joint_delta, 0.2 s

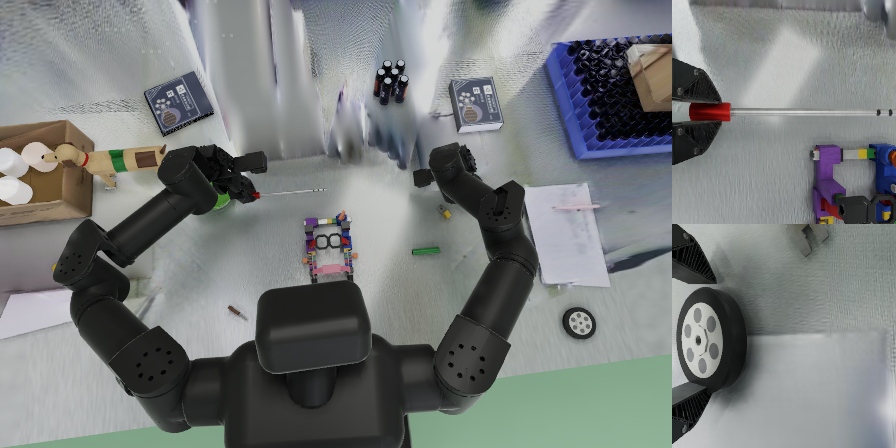R joints -75 -38 116 -59 5 34 60, 524 -477 4, 0 -50 -87, 100 1 0, 88. L joints -63 48 -71 -101 2 49 -71, 480 186 120, 1 -26 -97, -100 -5 1, 18. Camera 43 -41 1224, 30 -1 -96, -4 -100 -1

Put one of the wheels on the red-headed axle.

R486490503474505510512459 L500500500500500500500482
